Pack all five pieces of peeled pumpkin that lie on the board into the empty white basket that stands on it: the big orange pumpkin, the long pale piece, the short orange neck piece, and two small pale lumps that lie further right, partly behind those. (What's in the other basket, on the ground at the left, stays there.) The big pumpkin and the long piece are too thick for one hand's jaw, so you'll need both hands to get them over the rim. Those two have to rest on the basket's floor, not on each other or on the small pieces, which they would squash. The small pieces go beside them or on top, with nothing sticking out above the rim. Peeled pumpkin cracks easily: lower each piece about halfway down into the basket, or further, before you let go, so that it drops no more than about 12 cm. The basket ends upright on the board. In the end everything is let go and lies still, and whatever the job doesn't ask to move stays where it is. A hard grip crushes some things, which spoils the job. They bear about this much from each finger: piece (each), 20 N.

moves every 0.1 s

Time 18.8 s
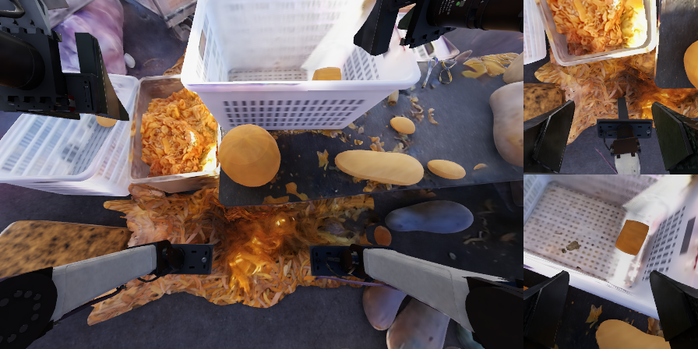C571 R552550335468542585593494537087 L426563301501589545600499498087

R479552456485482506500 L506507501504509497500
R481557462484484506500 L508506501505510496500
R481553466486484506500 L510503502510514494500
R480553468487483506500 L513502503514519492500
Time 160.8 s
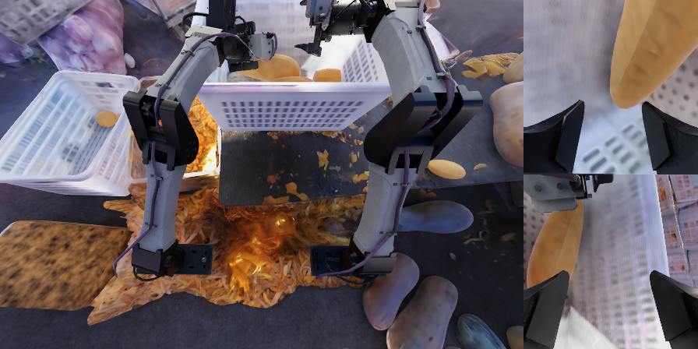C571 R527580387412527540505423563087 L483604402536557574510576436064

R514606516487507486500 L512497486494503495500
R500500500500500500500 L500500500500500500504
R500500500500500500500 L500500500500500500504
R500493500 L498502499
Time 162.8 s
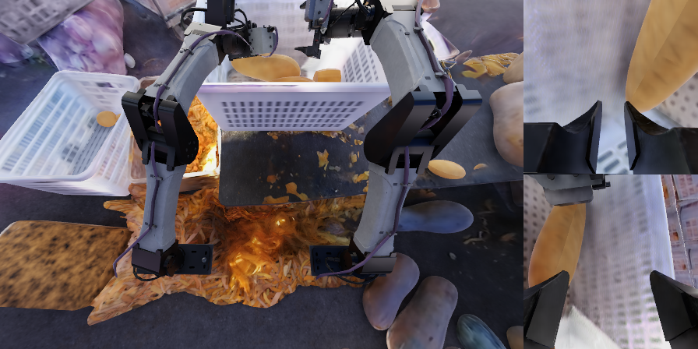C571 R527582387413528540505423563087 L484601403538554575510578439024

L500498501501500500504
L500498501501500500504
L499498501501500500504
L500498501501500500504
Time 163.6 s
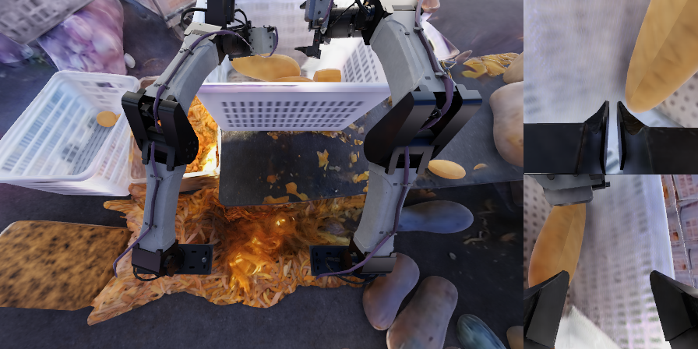C571 R527582387413528540505423563087 L484601403538554575510578438007

L500498501501500500504
L500498501501500500504
L500499501501500500504
L500499501500500500504
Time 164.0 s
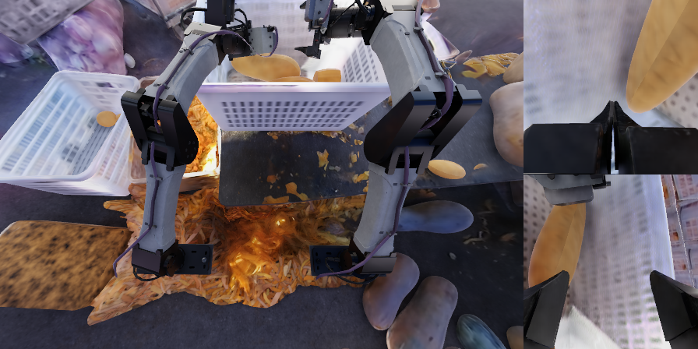C571 R527582387413528540505423563087 L484601403538554575510578439000

L500499501500500500504
hold
hold
hold
hold
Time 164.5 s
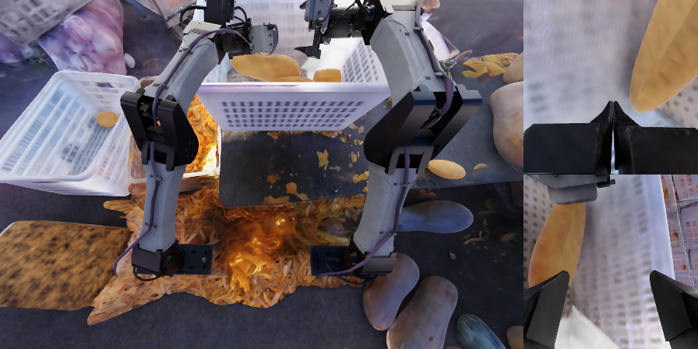C571 R527582387413528540505423563087 L484600403538553576511579440000

L500504500
L500509499
L500511498
L500511499
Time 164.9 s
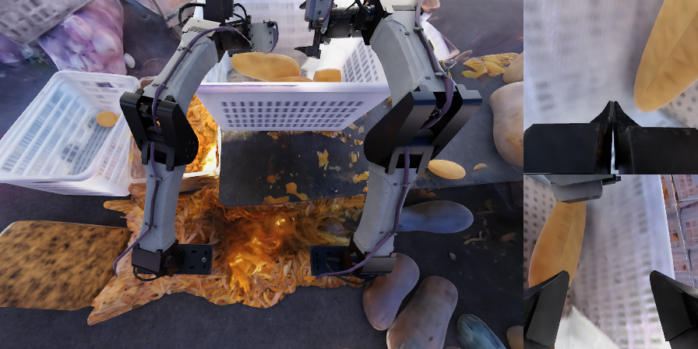C571 R527582387413528540505423563087 L484598403538552576511580441000

L500511499
L500510499
L500509500
L500508500
R505497498497503502500 L500505497498500498514
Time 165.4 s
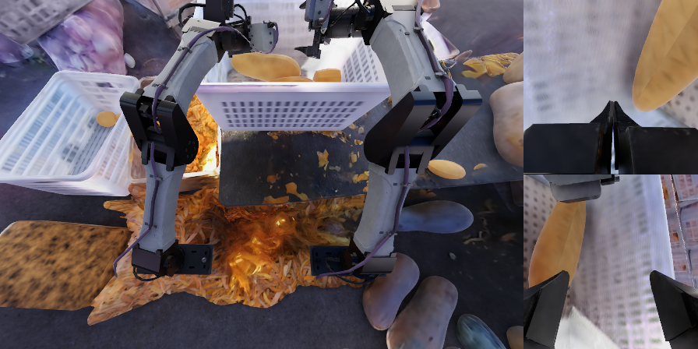C571 R527582387413528540505423564087 L484598403538552576511579440001

R510494496495506504500 L499502493497500496507
R518487494492512507500 L498498489496500493510
R526467493494516509500 L499482486497499490500
R532444494498520510500 L501458485500500487513
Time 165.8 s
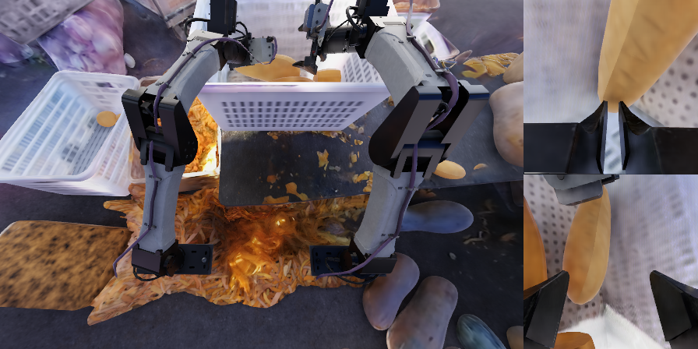C571 R528591383414530541514437577087 L483609399538561570512572431014

R539434496500523510500 L500441485503500484508
R541439497498525510500 L499441484503500483513
R541449497495525510500 L498450483501500484509
R540458497493525510500 L498458485500500484513
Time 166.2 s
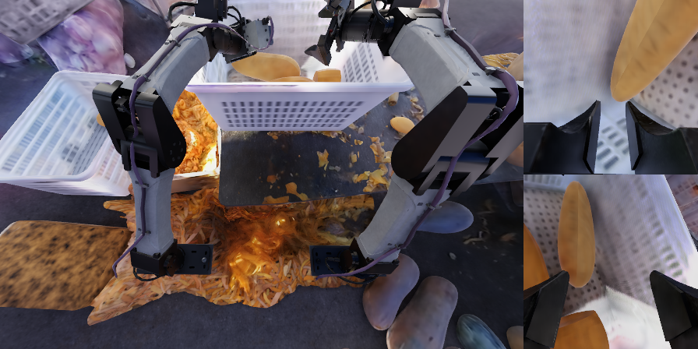C571 R537580380420526555535447577087 L483598394543557570521569431030

R540462495492526510500 L499464485499500484508
R541462493492526511500 L499465483499500484512
R542459492492527511500 L499462482499500484508
R542458492493527510500 L500457483500500484513
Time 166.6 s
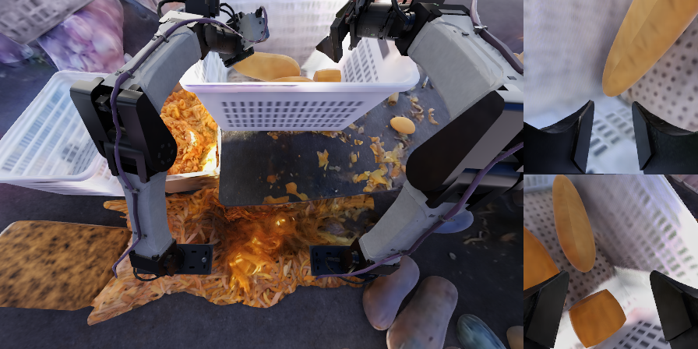C571 R546576377430528566556463574087 L482596390547557567529562427044

R543460491493527510500 L500455483501500484509
R543465488491526510500 L500457482500501484513
R543470486489526511500 L499460481500501484508
R544474484488527511500 L499461481499501484513
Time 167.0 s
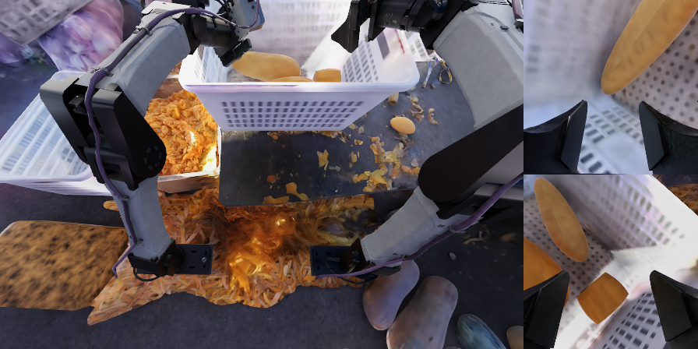C571 R555571375443530576574478564087 L481590385552554566537556425060

R544473483489527510500 L499462480499501484509
R543471481490527510500 L500462479499501484514
R543468480491527509500 L500462478499501484510
R544468479491527509500 L500461478499501484512
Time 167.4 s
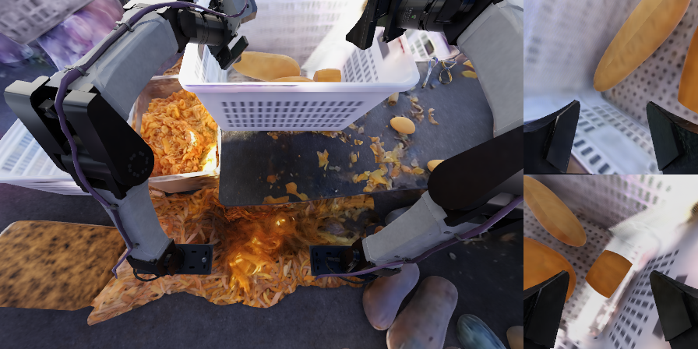C571 R564571370456538581587496549087 L480586380557552564544547423077

R544467479492527509500 L500461479500501484506
R544467478493527509500 L500462478499501484507
R544469476493528508500 L500462478499501484500
R544470475493528508500 L500462477499501484505
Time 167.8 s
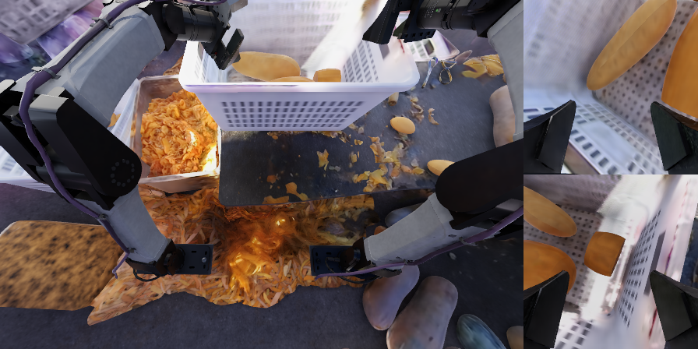C571 R574571365470547583595511528087 L479581375561548563550538422085

R544470475493528507500 L500463476499501484500
R544472474494528507500 L500463476499501484500
R546476472493528506500 L500463476499501484500
R551485469491530506500 L499464475499501484500
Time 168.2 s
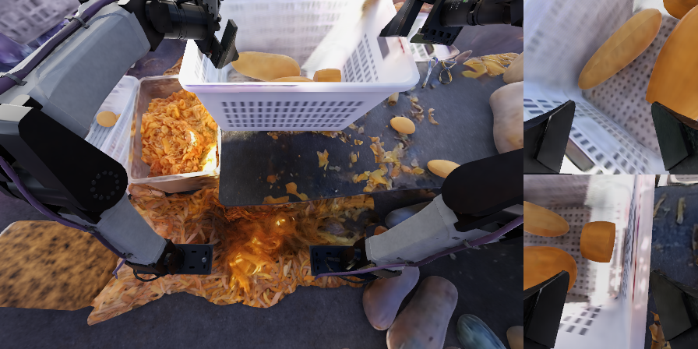C571 R583569360483554583597522505087 L478576369565544562555528421086

R553490468490531506500 L499465474499501484500
R546491469491529506500 L499465474499501484500
R543491470492528505500 L500464474499502484500
R543493470493528505500 L500464473499502483500
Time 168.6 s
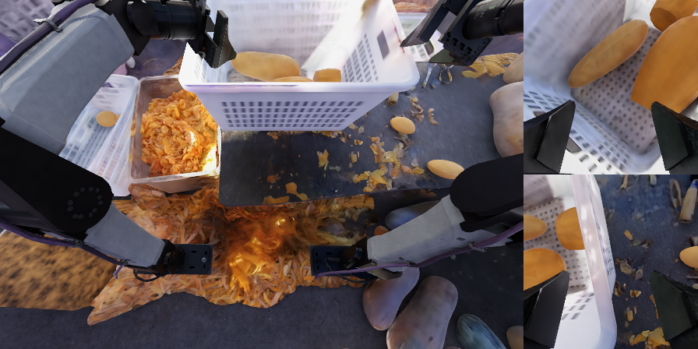C571 R594572353496563577594529481087 L477572364569540561559518421086

R544496470493529504500 L500465472499502483500
R545499469493529504500 L500467472499502484500
R544502468492529503500 L500467473499502484500
R543507466491529503500 L500468474499502485500
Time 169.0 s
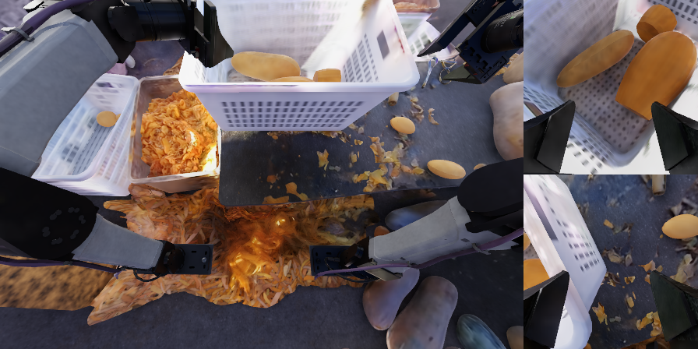C571 R606575346511572569582533454087 L475567357573533560562505422086

R542512466491529503500 L500469474499502486500
R532509473493522501500 L501473479501502489500
R531513472492522501500 L501476482502502491500
R532514471492522501500 L501479484502502492500
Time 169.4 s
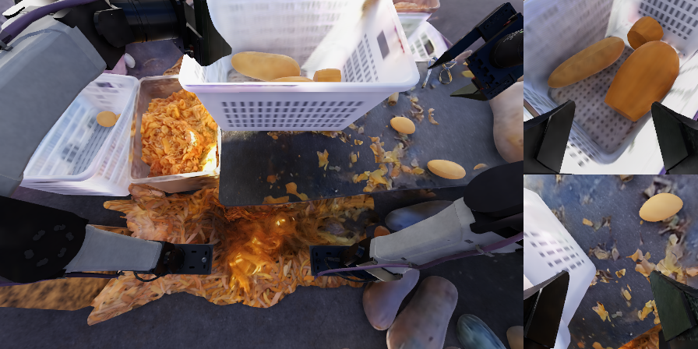C571 R613580340519578560570532436087 L475563353575529560563498422086

R529512474493520501500 L500481486502502493500
R532516471492521501500 L499482488503502494500
R533520470491522501500 L500482490503503495500
R529520473492520500500 L500483491504503496500
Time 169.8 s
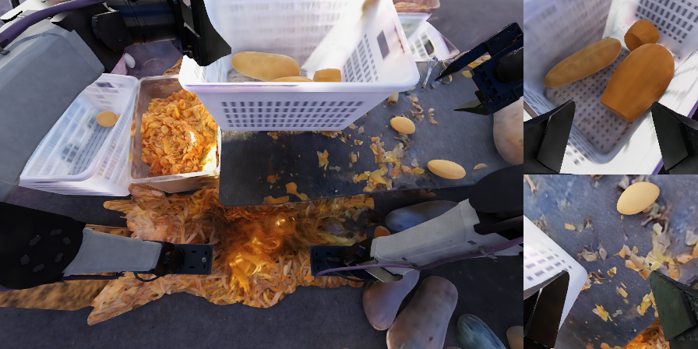C571 R620586334525582551557530424087 L475563352575527560563495423086

R531523471491521500500 L500483491504503497500
R533526471490522500500 L500484491504502497500
R530522474491520500500 L500486492504502498500
R532526472490521500500 L501490495503501498500
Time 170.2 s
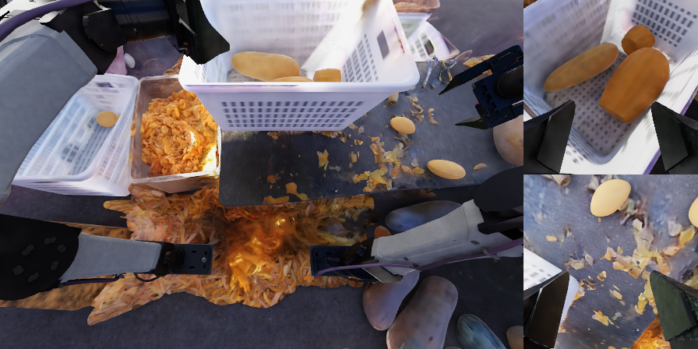C571 R627592328530586541543526414087 L475559350577524559562496421086

R532530469489522501500 L501496498
R529528471490520500500 L500502500
R531530469489521500500 L499504501
R531531468489522500500 L499503501
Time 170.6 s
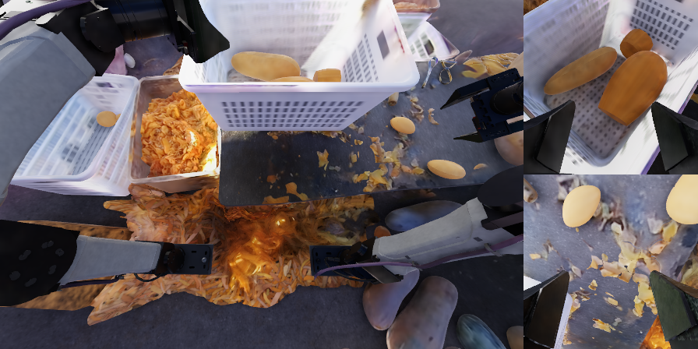C571 R633600323532590530527521406087 L475558349577522559561496421086

R529527470489520500500 L499502501
R530530468489521500500 L500502501
R531531466488522500500 L500502501
R528528467488520500500 L500502501
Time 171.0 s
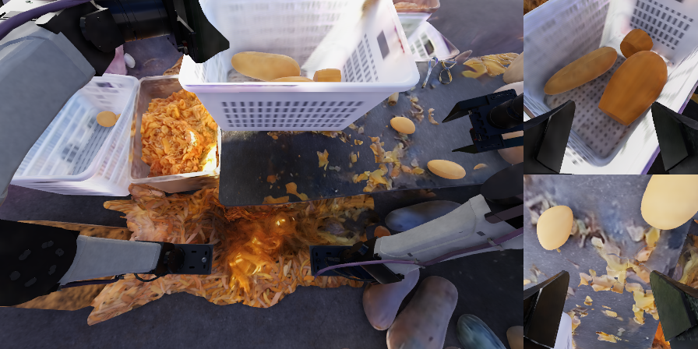C571 R640609317534593518510515402087 L475558349577522559561496421086

R527528467488519500500 L500502501
R524523469489517499500 L500502501
R522518472490516498500 L500502501
R520514474491514498500 L500502501
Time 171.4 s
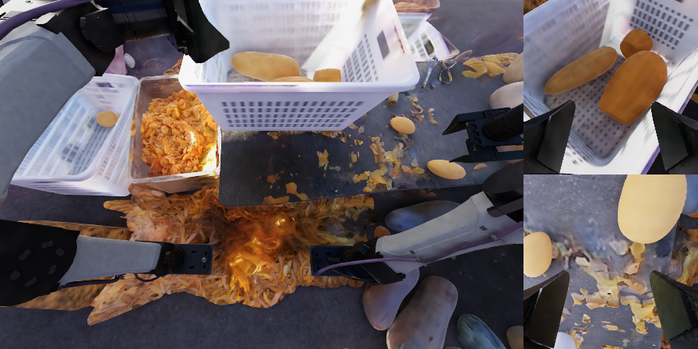C571 R646617313533594507497509400087 L475558349577522559561496421086

R517510478492511498500 L500502501
R515508479492510498500
R515505480492509497500 L500502501
R515503481493509497500
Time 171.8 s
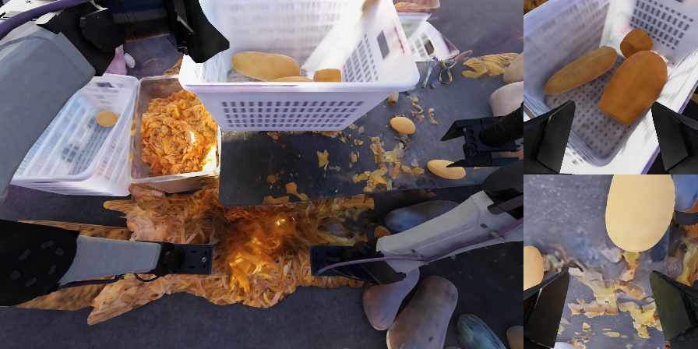C571 R647621310532595502490506401087 L475558349577522559561496421086

R516502482493508497500
R516502482493508497500
R516502482493508497500
R515501482493508497500
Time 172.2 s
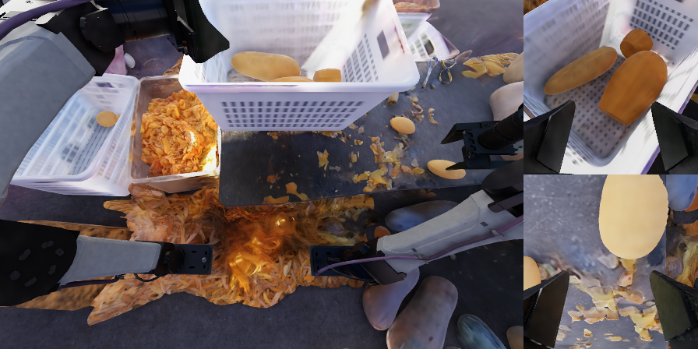C571 R649623309531595499486504401087 L475558349577522559561496421086

R513498483494506497500
R512496485494505496500
R511495486494504496500
R510495486494504496500
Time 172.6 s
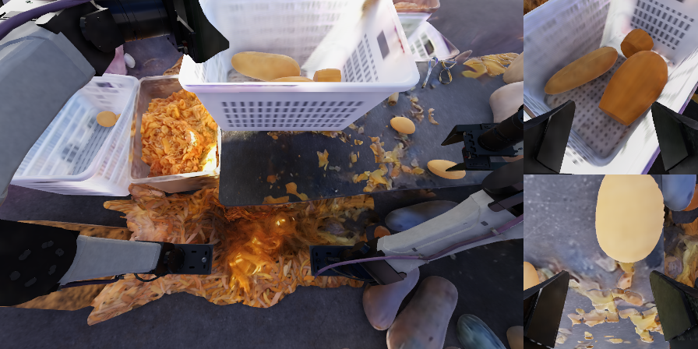C571 R650624308531595498484503401087 L475558350577522559562496421086

R510495487495504496500
R510495487495504496500
R509495488495503497500
R507497491497502498500
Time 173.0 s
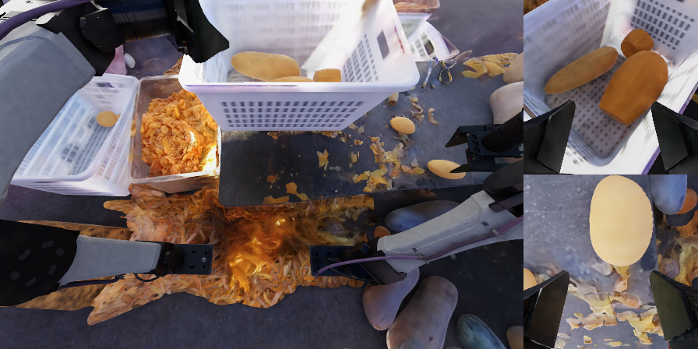C571 R652623306533594494482501402087 L475558350577522560562496421086

R503499495
R500502497
R498502499
R498502500
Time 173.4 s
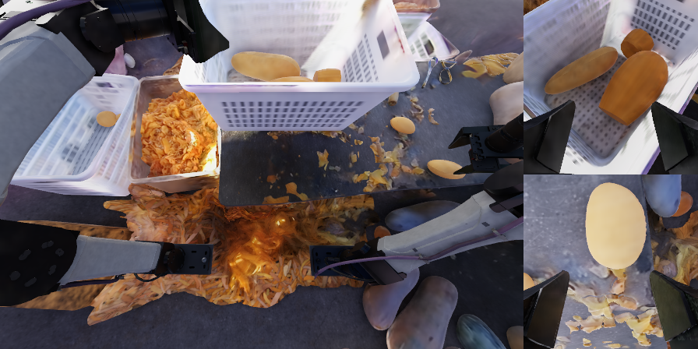C571 R653622305534594493481499402087 L475558350577522560562496421086

R498502500
R498502500
R498502500
R498502501
R498502500
R499502500
R498502500
R499501500
R499501501
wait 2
R505508498500501500500
R510516495
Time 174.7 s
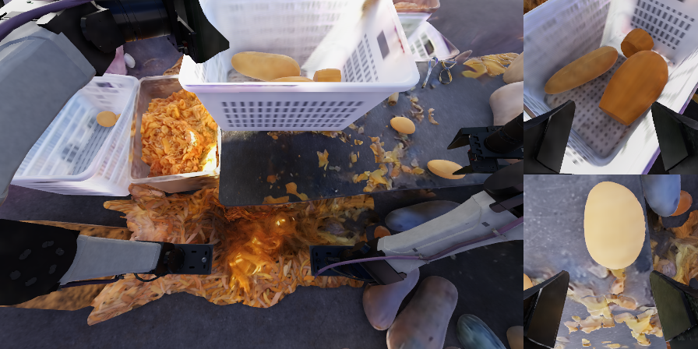C571 R652623304533594492481498402087 L475558350577523559562496421086

R515525493
R518531493
R515523498
R514519502502499498500
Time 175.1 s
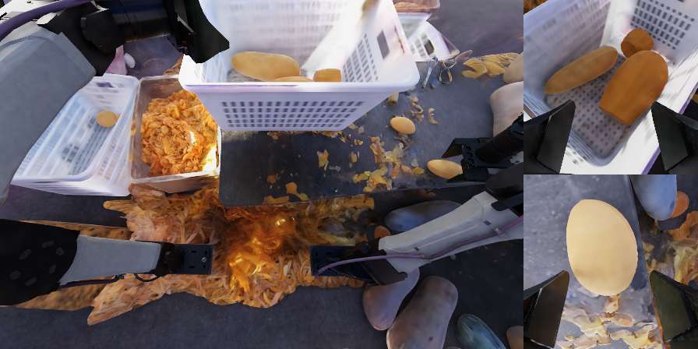C571 R655631301531594489478496402087 L475558350577523559562496421086

R513515505503499497500
R513516504502499498500
R510514502
R509513502
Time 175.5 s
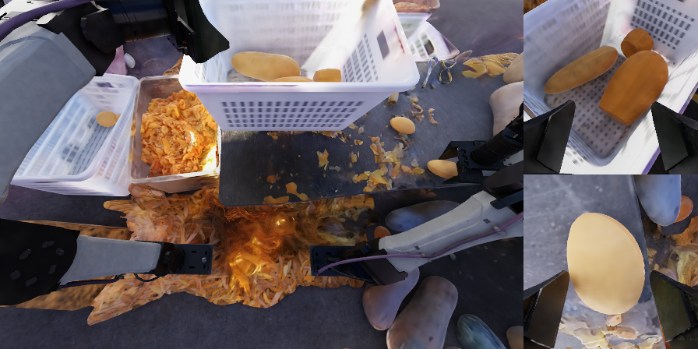C571 R657637301531594489478496402087 L475558350577523559562496421086

R509510503502498498500
R508509503502498498500
R507511502
R507512502
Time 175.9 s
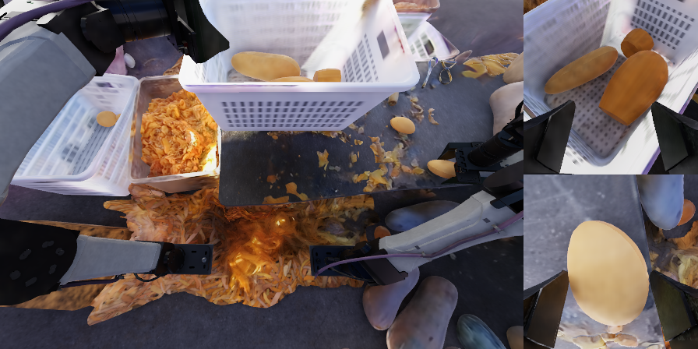C571 R658639301532594490479497402087 L475558350577523559562496421086

R507512502
R506508502
R505505502
R505503502502499499494
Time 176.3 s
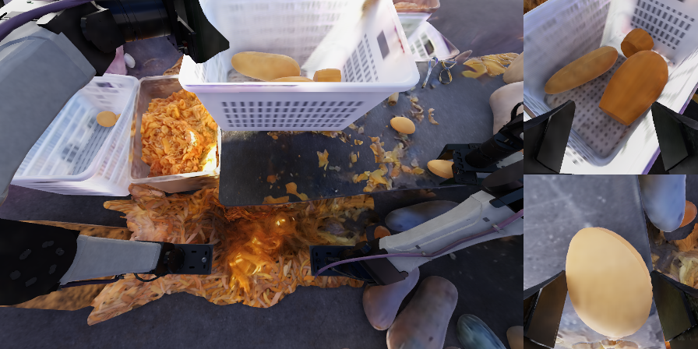C571 R659641301532594490479497402086 L475558350577523559562496421086

R504503502502499499494
R504503502502499499488
R504502502501499499488
R504501502501499499488
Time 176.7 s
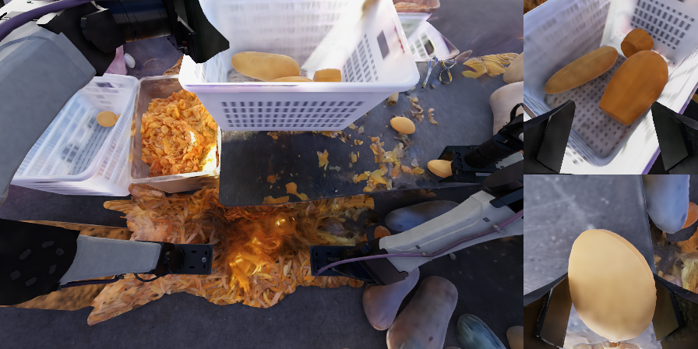C571 R659641302533594492480498402072 L475558350577523559562496421086

R503501500500500500488
R503501499500500500488
R503501499500500500494
R503501499500500500494
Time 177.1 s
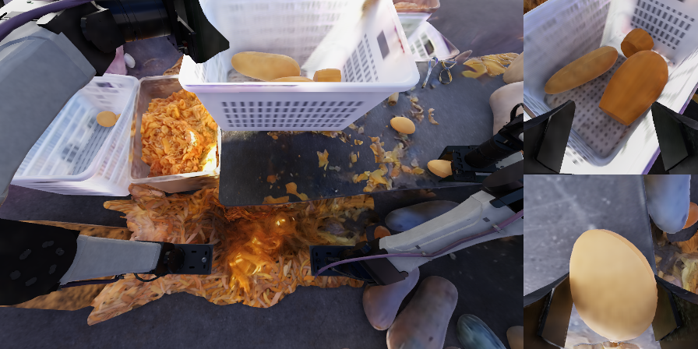C571 R659641302533594492480498402071 L475558350577523559562496421086

R503501499500500500494
R503501499500501500504
R502501500
R503501500
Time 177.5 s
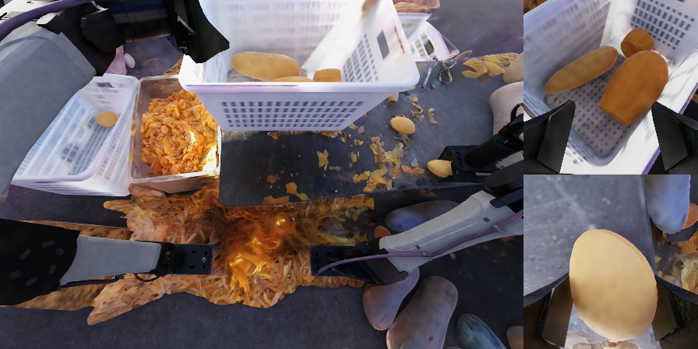C571 R659641302532594492481498402071 L475558350577523559562496421086

R503501500
R502491500
R502482500
R499465501501501499500
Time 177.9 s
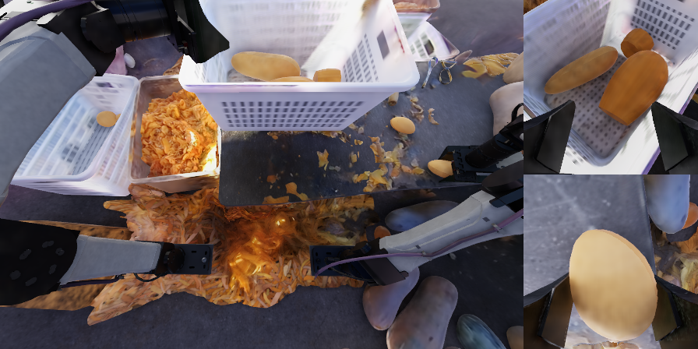C571 R660641302532594492480498402071 L475558350577523559562496421086

R496447504
R484430512504496495500
R474417520507491492500
R475426518507492492500
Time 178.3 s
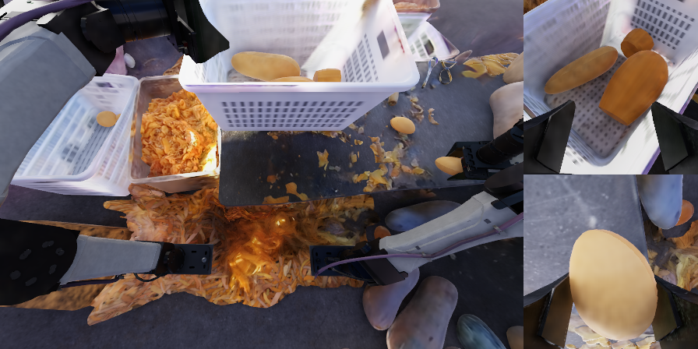C571 R658632303533594493482499402071 L475558350577523559562496421086

R467421524510488490500
R461423526511485490500
R467440518508488492500
R466434522510487491500
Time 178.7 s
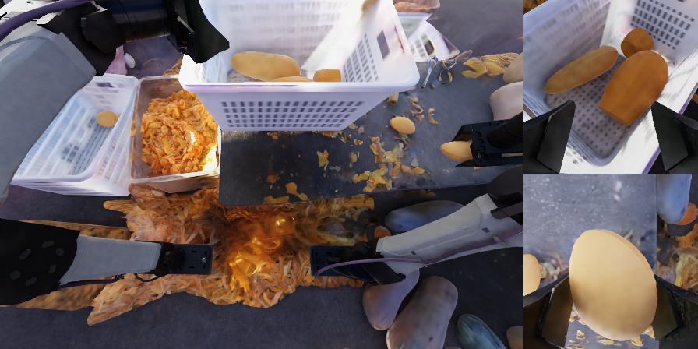C571 R650617308539592503494505400071 L475558350577523559562496421086

R463428523512486490500
R469439517510489492500
R463431520511487490500
R459428522512485490500
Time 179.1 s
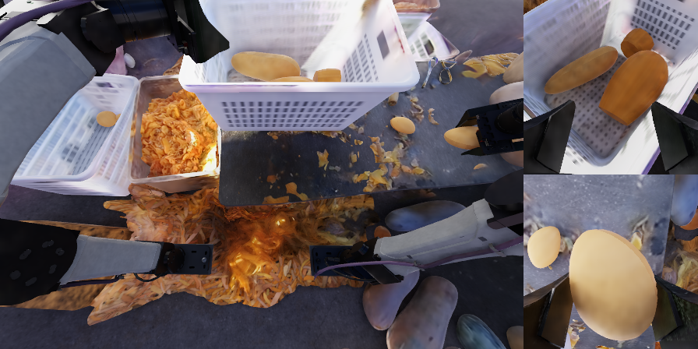C571 R643605313543589513505511401071 L475558350577523559562496421086

R465439517510488491500
R460433519512487490500
R458427520513486489500
R465437516511489491500
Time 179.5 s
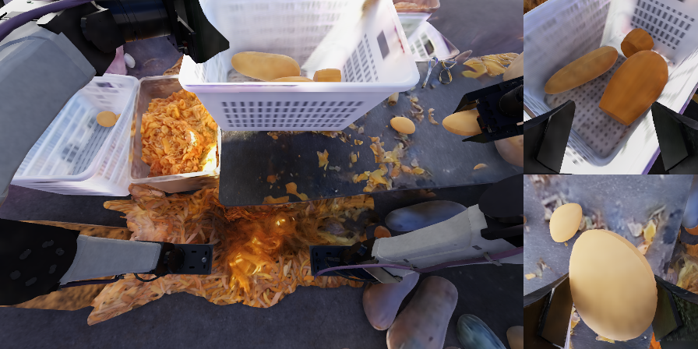C571 R633595319545586522518515403071 L475558350577523559562496421086

R460429520513487490500
R458422522515486488500
R466429517514489489500
R459423519516488488500
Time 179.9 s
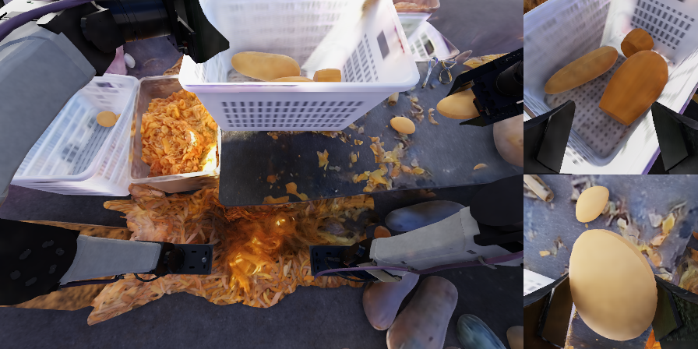C571 R623586325545583532531518407071 L475558350577523559562496421086

R472435511514493490500
R465430514515491489500
R456426519516489488500
R463431515515491488500
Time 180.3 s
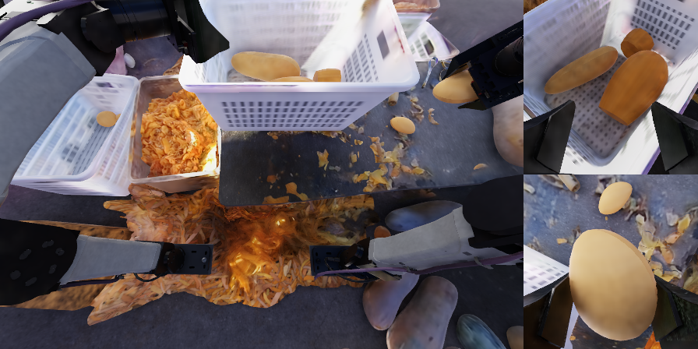C571 R613578332545579541542521412071 L475558350577523559562496421086

R458427517517490488500
R461433514515492488500
R460434516516492488500
R458439519516492488500
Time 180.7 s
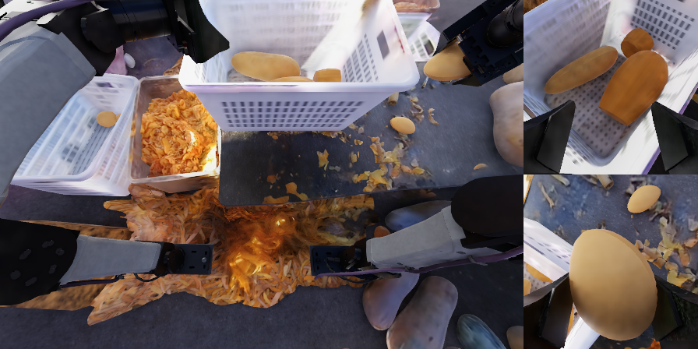C571 R601568338545573551553524419071 L475558350577523559562496421086

R470451511513495491500
R473457513513496491500
R471462517512497491500
R465464523513496491500
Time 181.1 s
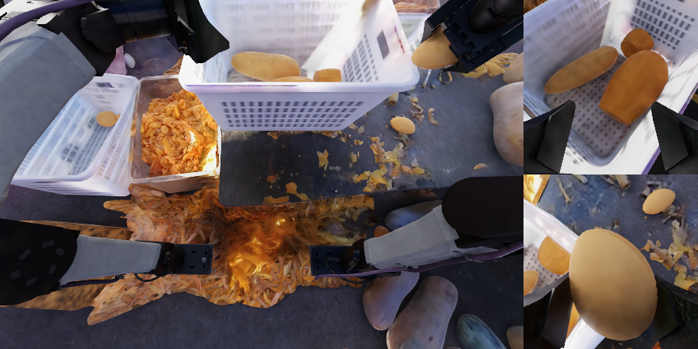C571 R592564343545569556560523423071 L475558350577523559562496421086

R469465521513496493500
R472470522513497493500
R474471526513499493500
R471471532514499492500
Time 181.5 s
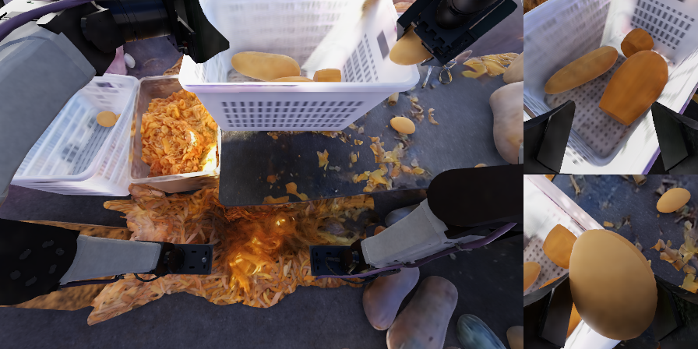C571 R583567349545568557566518427071 L475558350577523559562496421086

R474469528515499494500
R477477525514499495500
R482482524513501495500
R481488530513502495500
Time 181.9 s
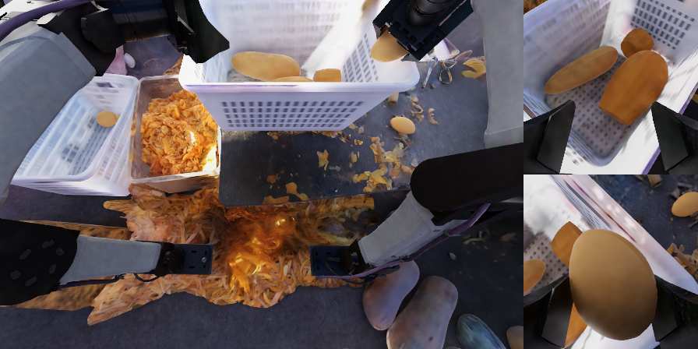C571 R576570355545567559569515429071 L475558350577523559562496421086

R482488526512501496500
R482494525510502498500
R485494523510503498500
R486499525510504498500
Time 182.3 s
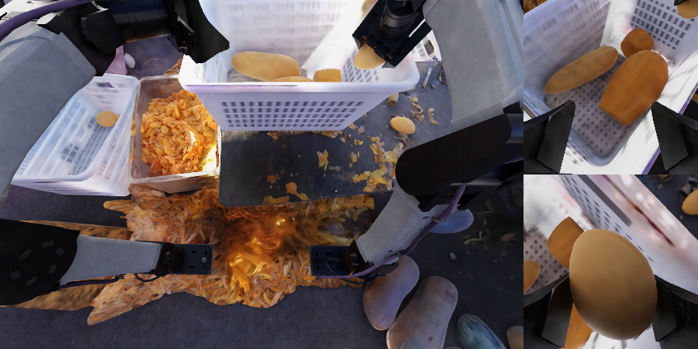C571 R572581360546569556570510430071 L475558350577523559562496421086

R487491522511503498500
R487493519510504499500
R488496516509505499500
R488504516508505499500
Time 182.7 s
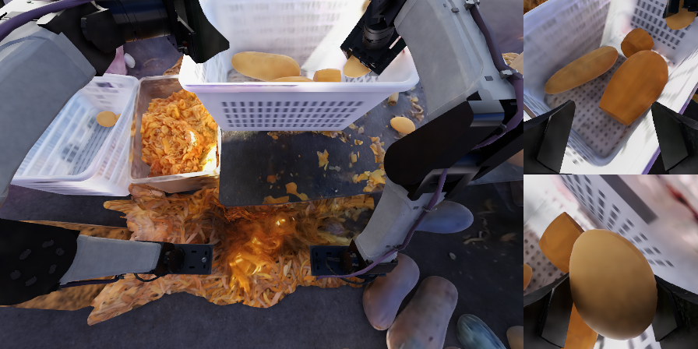C571 R570590364547571552569506428071 L475558350577523559562496421086

R489497515508504499500
R489503512506505499500
R489509509504506499500
R489515508503507500500
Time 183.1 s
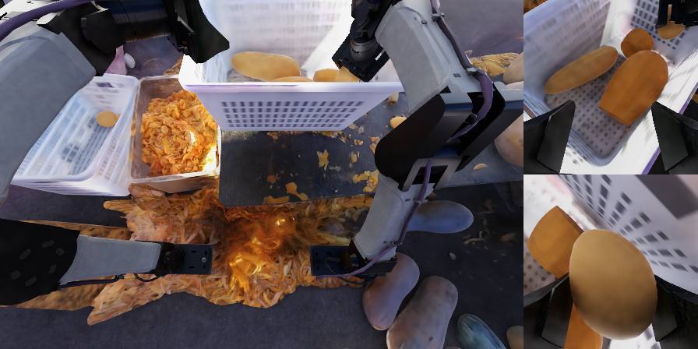C571 R569600366548574547567503426071 L475558350577523559562496421086

R489505507504506500500
R490505505503506500500
R490502503503505499500
R490500503503505499500
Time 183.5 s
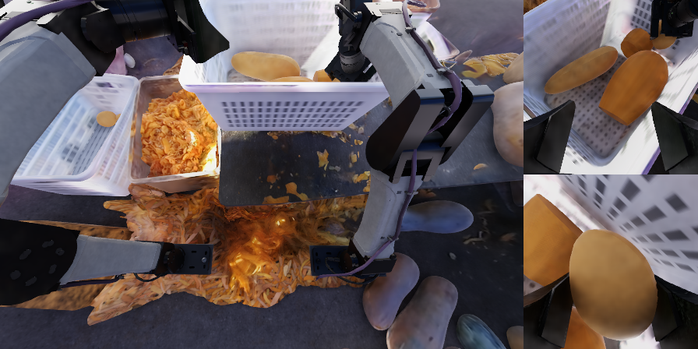C571 R568611366549577540565499424071 L475558350577523559562496421086

R490497503503505499500
R491491503504504498500
R492488503505504498500
R492488502505503499500
